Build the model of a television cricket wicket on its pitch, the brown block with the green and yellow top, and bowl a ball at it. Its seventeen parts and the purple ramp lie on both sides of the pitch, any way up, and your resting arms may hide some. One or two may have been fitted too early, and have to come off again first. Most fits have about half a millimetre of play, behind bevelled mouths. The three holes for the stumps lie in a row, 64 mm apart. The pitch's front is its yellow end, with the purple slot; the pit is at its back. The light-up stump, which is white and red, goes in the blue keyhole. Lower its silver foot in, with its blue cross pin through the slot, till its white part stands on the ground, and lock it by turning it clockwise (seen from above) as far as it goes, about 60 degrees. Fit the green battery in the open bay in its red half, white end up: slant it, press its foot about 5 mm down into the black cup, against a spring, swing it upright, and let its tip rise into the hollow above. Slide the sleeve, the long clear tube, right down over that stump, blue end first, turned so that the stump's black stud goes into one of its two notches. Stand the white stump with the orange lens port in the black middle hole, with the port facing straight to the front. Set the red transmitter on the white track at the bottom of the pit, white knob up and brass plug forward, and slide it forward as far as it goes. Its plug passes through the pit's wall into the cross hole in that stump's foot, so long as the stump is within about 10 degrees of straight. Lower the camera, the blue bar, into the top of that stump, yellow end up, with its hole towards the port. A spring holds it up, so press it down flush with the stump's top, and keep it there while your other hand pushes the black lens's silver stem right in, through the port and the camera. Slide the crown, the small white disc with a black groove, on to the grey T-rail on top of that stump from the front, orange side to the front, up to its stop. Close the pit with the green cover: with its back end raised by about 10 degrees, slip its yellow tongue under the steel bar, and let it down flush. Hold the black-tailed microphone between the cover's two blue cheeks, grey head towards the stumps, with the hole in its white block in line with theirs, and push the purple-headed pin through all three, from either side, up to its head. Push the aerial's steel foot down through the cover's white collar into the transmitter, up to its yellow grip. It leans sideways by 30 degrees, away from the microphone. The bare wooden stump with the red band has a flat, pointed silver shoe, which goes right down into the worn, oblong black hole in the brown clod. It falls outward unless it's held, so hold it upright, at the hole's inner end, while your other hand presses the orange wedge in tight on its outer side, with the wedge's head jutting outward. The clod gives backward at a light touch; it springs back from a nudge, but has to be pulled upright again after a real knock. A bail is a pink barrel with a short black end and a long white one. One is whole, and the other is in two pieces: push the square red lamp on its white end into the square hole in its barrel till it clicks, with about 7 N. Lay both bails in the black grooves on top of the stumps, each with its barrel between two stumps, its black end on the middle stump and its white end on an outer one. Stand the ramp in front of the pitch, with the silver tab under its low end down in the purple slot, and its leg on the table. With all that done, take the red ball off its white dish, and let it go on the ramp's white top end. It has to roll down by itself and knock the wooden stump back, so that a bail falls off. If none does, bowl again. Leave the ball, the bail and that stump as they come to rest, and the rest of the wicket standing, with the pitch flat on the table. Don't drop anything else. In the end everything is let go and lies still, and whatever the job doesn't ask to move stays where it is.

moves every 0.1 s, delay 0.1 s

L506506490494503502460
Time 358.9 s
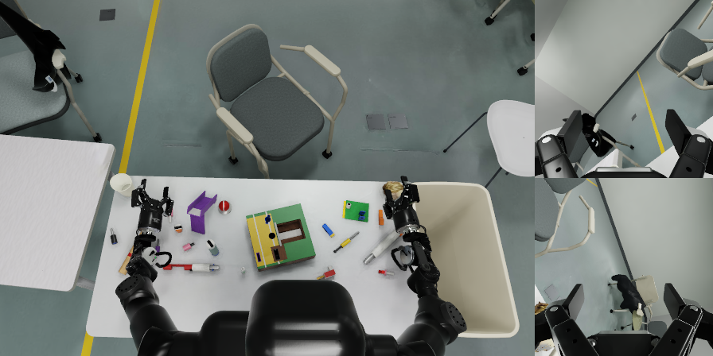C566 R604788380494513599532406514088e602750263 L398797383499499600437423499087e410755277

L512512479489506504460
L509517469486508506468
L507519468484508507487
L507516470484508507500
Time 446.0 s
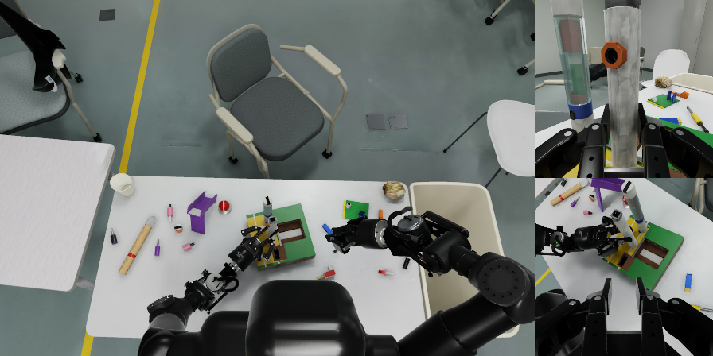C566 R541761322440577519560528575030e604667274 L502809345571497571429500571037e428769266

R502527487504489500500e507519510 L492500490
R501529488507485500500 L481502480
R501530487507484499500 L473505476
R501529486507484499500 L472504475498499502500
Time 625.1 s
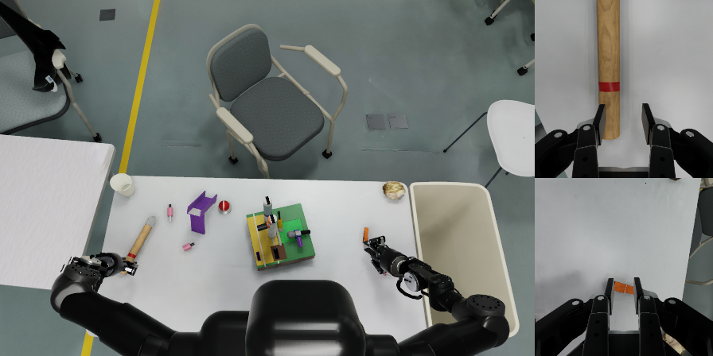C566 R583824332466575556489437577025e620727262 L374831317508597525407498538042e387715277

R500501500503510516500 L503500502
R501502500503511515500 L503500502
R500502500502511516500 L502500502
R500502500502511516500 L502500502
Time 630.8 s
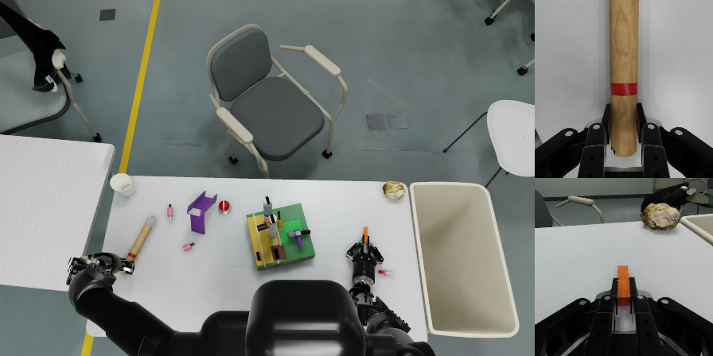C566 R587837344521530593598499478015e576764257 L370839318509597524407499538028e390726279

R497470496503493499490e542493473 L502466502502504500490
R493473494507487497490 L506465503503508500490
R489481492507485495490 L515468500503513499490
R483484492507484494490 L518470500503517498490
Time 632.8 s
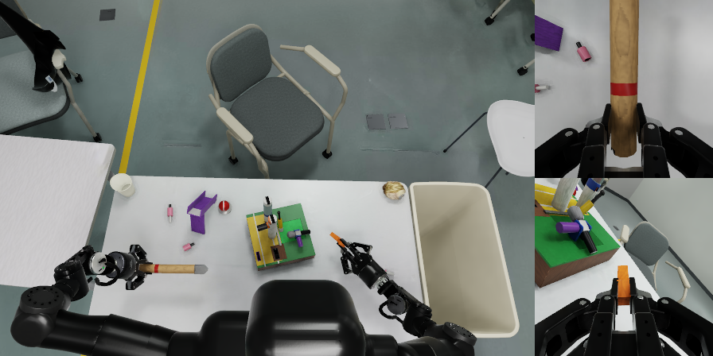C566 R558813333442525577551437559015e609748249 L401805307527595513504486599028e383696262

R492496499502488485490 L514489502507518502490
R492496499501489484490 L514490501507518502490
R492496499501489485490 L514490502508518503490
R491496499502488485490 L514490502508517503490
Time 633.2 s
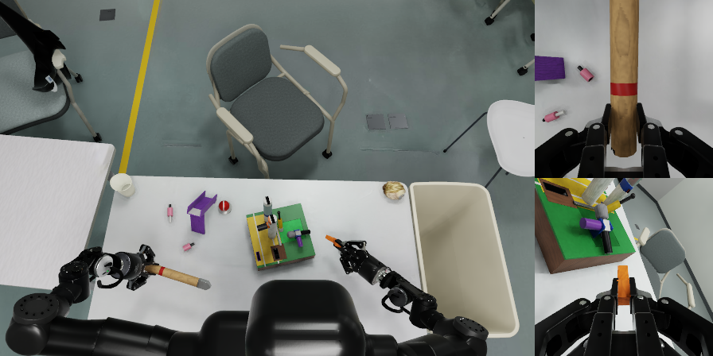C566 R554812332436538567525428565015e614742252 L406802307527595513531478592028e382695258

R491497499502489484490 L513491502508517503490
R490497498502489484490 L512491502508517503490
R489497497502489485490 L513492502508517503490
R489496498502489485490 L513492503508518503490
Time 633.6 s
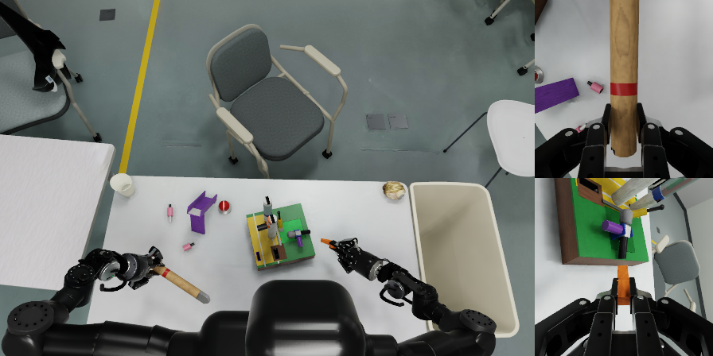C566 R550812330436552557497424565015e616737255 L411799307525595517555472579028e382695255

R487497498503489485490 L513492502508518503490
R485497498503489485490 L513492502509517503490
R483498496503489485490 L514492502509516502490
R482497496503489485490 L514492503509517502490
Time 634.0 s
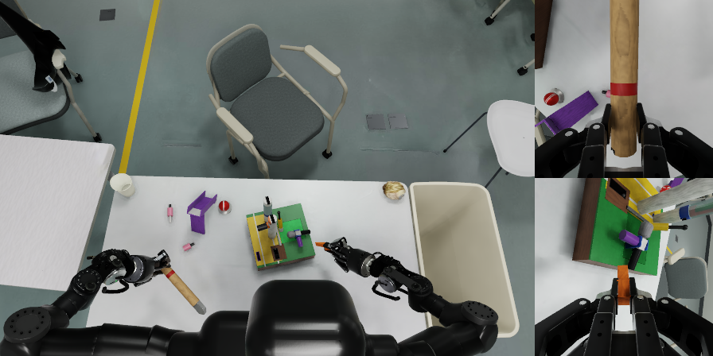C566 R545812328441564549469426560015e617734260 L416796307525595521575468558028e381695252

R481498495503489485490 L514492503510517503490
R481498496504489485490 L514492503510517503490
R479498495504489486490 L515493503510516502490
R477498494504488487490 L515493504510516502490
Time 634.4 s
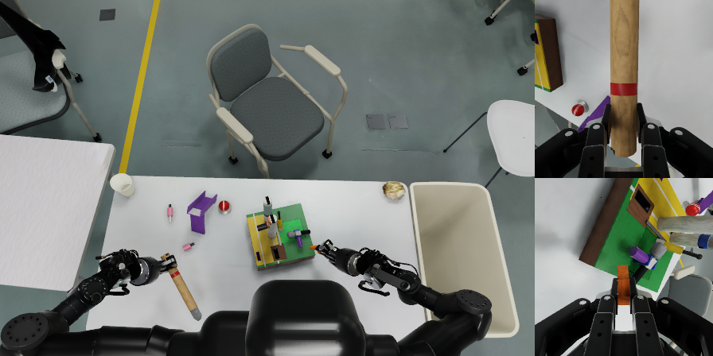C566 R537812325452576543441436549015e613734268 L422794308527592528589465529028e381696250

R476499494505487487490 L515493503510516502490
R476499494505488487490 L515494503510516501490
R474499493506488487490 L515494503510516501490
R473499493506487487490 L514495502510516502490
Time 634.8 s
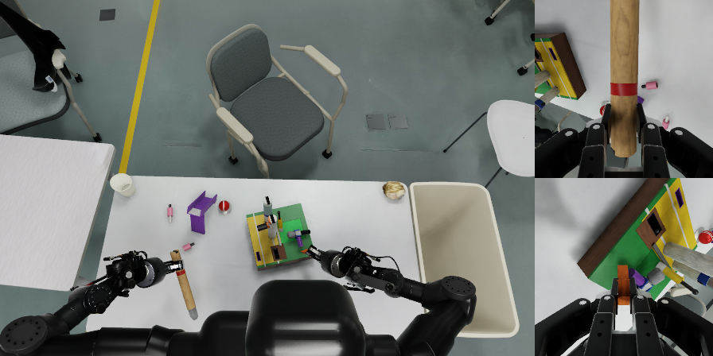C566 R529813322461583541421447532015e606734277 L428791310532588534594466501028e381696249

R471500492506486489490e471493533 L516495502510515501490
R470500492507486489490e465485539 L518495503511515500490
R471500495508485489490 L518495503511516500490
R471501495508484490490 L518496502511516500490
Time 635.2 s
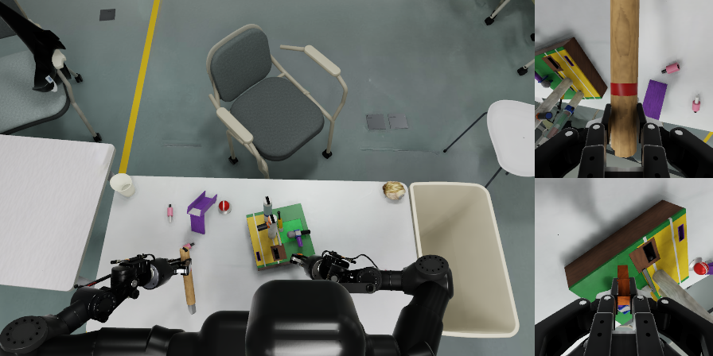C566 R520814319467585540410458514015e596732288 L434789311538584540592469478028e381696249

R474502497508484491490 L521495503511515499490
R475502498508484492490 L524495504511515498490
R481504501509484493490 L527494505512515498490
R484505504509484493490e468487511 L528495504512515498490
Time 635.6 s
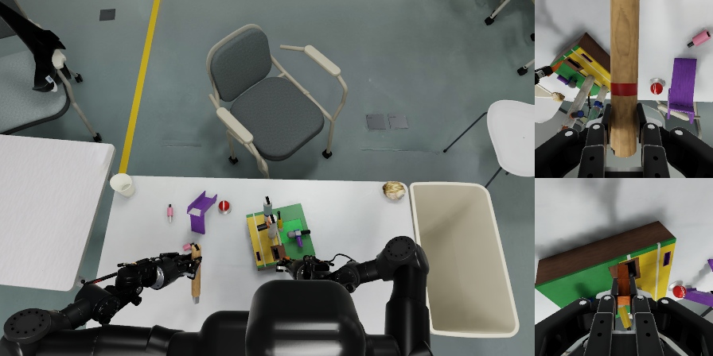C566 R511816317468585543405470489015e580726298 L443786314548575545584474453028e381696253

R492504502505491496490e477487509 L531494504513514496490
R494498503503496499490 L534494505513513495490
R499499501 L534496505511511496490
L535496506510509496490
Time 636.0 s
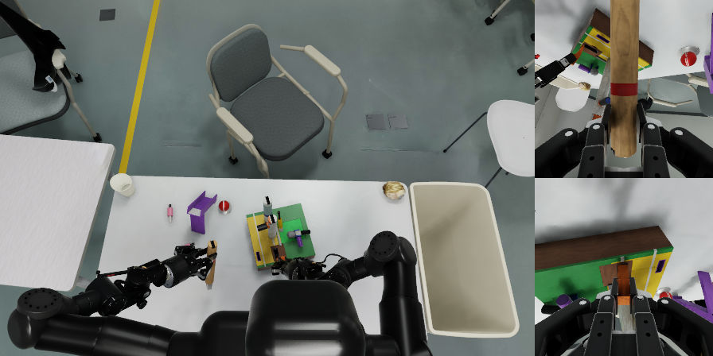C566 R508817318468584544406476476015e573723301 L458783317562561549571481432028e383696264

L530496505509506496490
Re492493503 L531496503508504496490
Re491491504 L534495504508504496490
R498498502 L538494504508504496490
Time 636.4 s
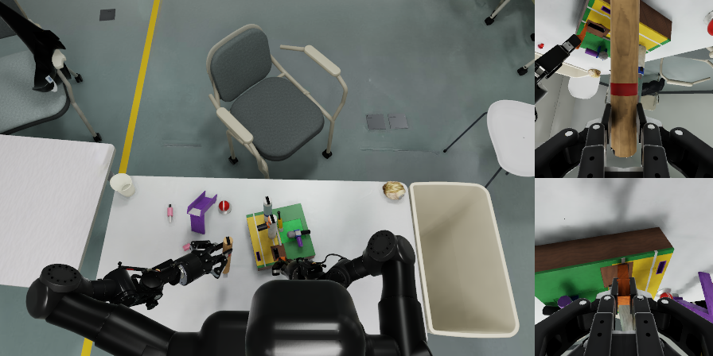C566 R508817317468584544406476477015e572722301 L468780320568552553567487427028e387699275

L526497502505503497490
L528497500505502496490
L531495506508500496490
L539495503509502495490e513534519
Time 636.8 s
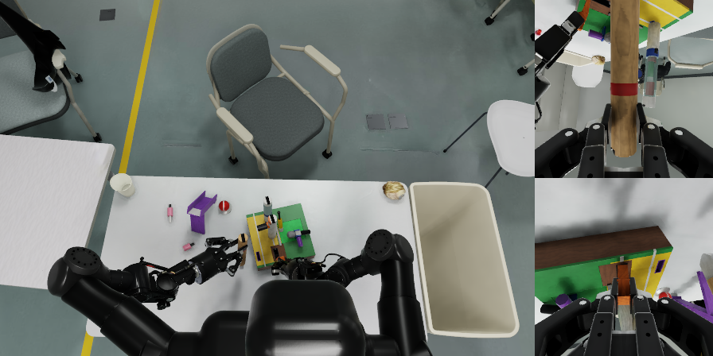C566 R508817318468584544406476476015e571721302 L480778323571542556565491425028e392706285

L527498500506502497490e505529506
Re495495502 L521503498503499498490
Re494494502 L524500503505498498490
L528498501505500497490
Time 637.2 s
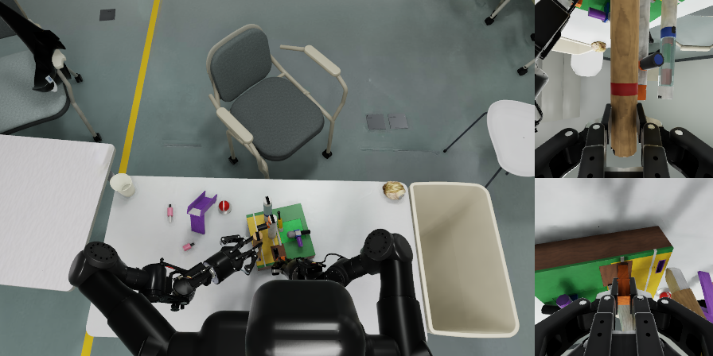C566 R508817318468584544406476477015e570720302 L491776325572533561565496424028e396717290

L523499501504500498490e505532496
L512500500e497526489
L506506497499499500490
L508504500501498500490
